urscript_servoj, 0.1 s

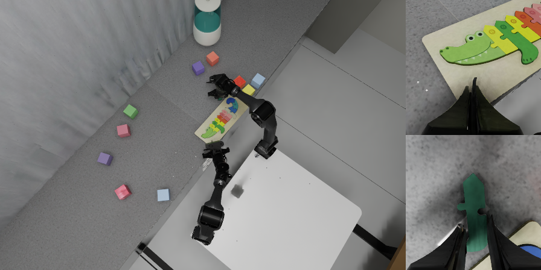R joints -7 108 -83 -8 63 43, 380 -371 16, 13 -16 -98, -70 -72 3, 22. L joints -69 104 -60 77 26 -99, 237 -109 17, 63 -45 -63, -61 -79 -5, 0. Camera 80 183 1365, 17 -22 -96, -79 -61 0
servoj([-0.1224, 1.8772, -1.4459, -0.1328, 1.1058, 0.7551]) # right
rq_move(197) # right
servoj([-1.2118, 1.8087, -1.0484, 1.3416, 0.4512, -1.7218]) # left
rq_move(255) # left

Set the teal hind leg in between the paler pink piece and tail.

servoj([-0.1287, 1.7572, -1.3905, -0.1028, 1.1252, 0.6062]) # right
rq_move(225) # right
servoj([-1.2127, 1.8128, -1.0537, 1.3128, 0.4601, -1.6981]) # left
